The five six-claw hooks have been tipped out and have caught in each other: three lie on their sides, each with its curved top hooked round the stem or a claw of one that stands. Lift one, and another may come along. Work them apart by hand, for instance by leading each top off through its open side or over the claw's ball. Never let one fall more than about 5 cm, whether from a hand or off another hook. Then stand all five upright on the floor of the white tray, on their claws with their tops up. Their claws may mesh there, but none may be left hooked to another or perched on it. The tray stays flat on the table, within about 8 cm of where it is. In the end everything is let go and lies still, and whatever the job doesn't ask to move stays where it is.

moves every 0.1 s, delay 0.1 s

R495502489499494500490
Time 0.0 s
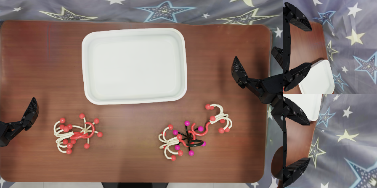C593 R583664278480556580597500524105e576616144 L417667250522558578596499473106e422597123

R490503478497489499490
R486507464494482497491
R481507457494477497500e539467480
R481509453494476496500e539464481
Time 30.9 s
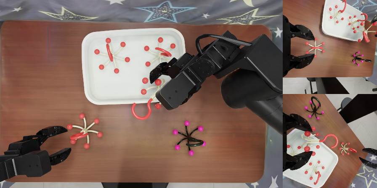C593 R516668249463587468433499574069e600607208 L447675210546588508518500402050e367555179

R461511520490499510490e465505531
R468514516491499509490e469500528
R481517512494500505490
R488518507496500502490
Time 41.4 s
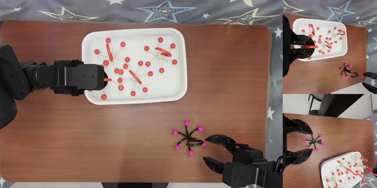C593 R554676202454588506513500599051e631547190 L478669256546589498497500400006e383580219

L501531495
L500530496
L501526498
L500522498
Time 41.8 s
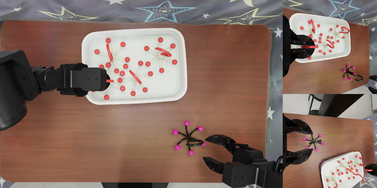C593 R554676202454588506513500599051e631547190 L478680255547588499498500400006e384584218

L500518499
L500516499
L500513500
L500511500
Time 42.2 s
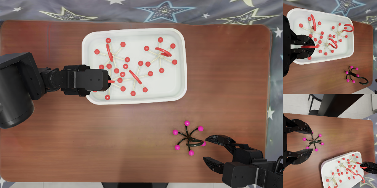C593 R554676202454588506513500599051e631547190 L478687255547588499498499400006e386587218

L500506500e502506496
L500502500e501505496
hold
hold
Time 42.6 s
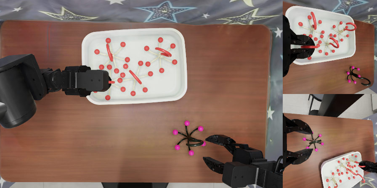C593 R554676202454588506513500599051e631547190 L478689254547588498498499400006e387589217

hold
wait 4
L501500500500499500526
L501499500500499500526
L501499499500500500522
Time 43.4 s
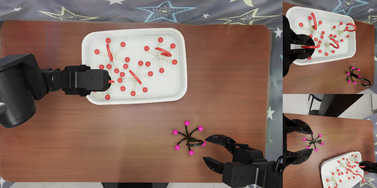C593 R554676202454588506513500599051e631547190 L478689255547588499499500400015e387589217

L500500500500500500509
hold
hold
hold
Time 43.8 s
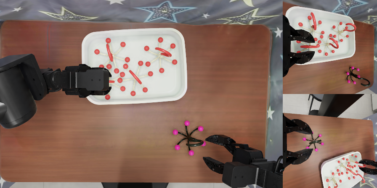C593 R554676202454588506513500599051e631549189 L478689255547588499499499400031e385588216

R495509501500497501500 L493487500
R491518503500495501500 L486475500
R490517504 L471465503501494500500
R492513503 L461461503501489500500
R494510501500499500500 L450470503501483501519
